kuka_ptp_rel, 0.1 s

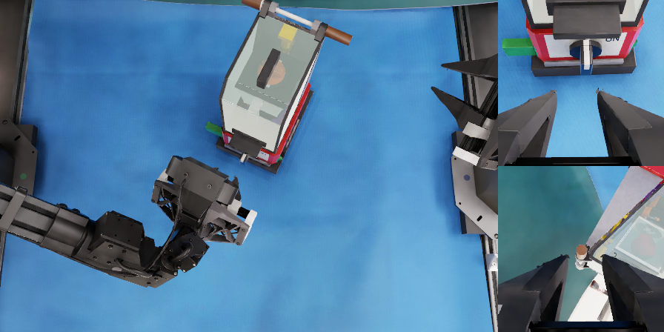R joints 25 -47 44 -50 78 -142, 73 -245 290, 59 53 -61, -80 32 -50, 24. L joints -26 19 17 53 63 -117, -16 36 107, 69 -34 -64, -43 -90 1, 28. Camera -153 3 790, 22 -1 -97, 1 -100 1

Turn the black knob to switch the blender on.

R: GRIP(25.0)
L: PTP_REL {A1 0.16, A2 0.87, A3 -0.24, A4 0.12, A5 -0.39, A6 -0.54}
L: GRIP(29.6)
